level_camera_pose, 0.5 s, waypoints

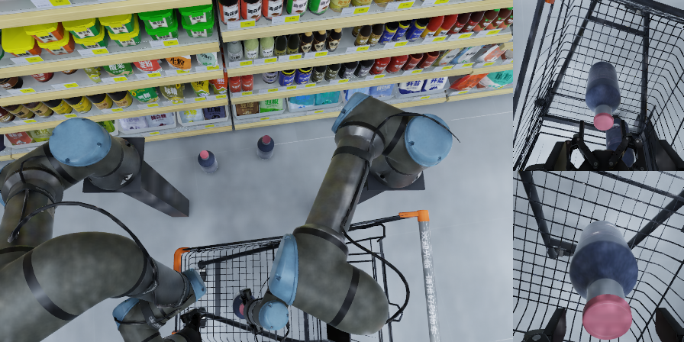R -24 1340 -179, -25 96 -8, 31 0 -95, 79. L -137 1168 -211, 31 95 10, -32 0 95, 79. Camera 474, 1 97 23, 100 -1 0
R494835205475596492531500405079 L466792197531595510468500595079

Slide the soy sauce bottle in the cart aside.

R494838205475596492531500405079 L466792197531595510468500595078
